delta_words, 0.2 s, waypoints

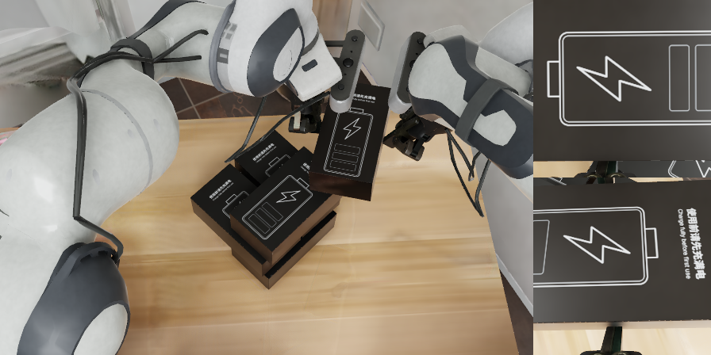R 199 901 545, -39 91 12, 28 -1 96, 0. L 78 903 573, 23 97 -7, -27 0 -96, 0. Camera 1166, 0 88 47, 100 0 0

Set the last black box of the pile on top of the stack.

R left 51 up 6 near 40 tipaway 1 cw 8 close 1 L left 2 up 8 near 33 tipnear 2 cw 10 tipright 5 open 1
